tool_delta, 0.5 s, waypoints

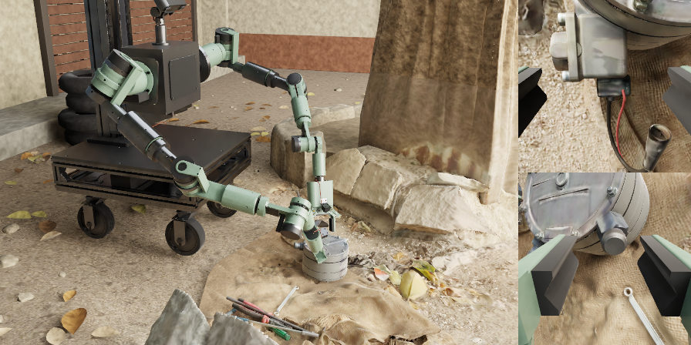R 184 814 1484, 22 77 61, 41 49 -77, 43. L 232 865 1716, 5 96 -29, -93 -6 -36, 75. Camera 962, 0 34 94, 100 0 0

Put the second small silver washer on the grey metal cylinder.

R483456452519511512533 L477522382457526483501
